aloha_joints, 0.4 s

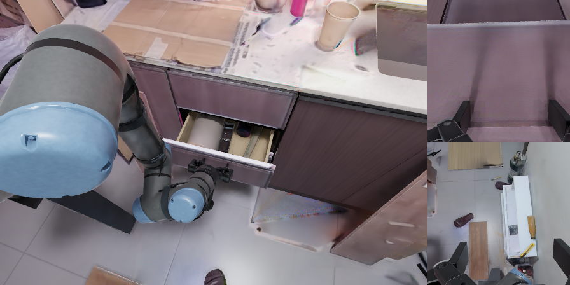R joints -50 -66 -48 -135 72 36, 264 -330 1011, 47 -1 -88, -1 -100 0, 88. L joints -67 -149 -120 20 131 120, 478 519 139, 0 71 -71, -100 0 0, 80. Camera 610 197 898, -19 46 -87, 95 30 -5
[-1.166, -2.598, -2.095, 0.357, 2.278, 2.102, 0.92, -0.874, -1.147, -0.831, -2.352, 1.264, 0.627, 1.00]

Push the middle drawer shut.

[-1.111, -2.609, -2.075, 0.389, 2.257, 2.168, 0.92, -0.874, -1.147, -0.831, -2.352, 1.264, 0.627, 1.00]
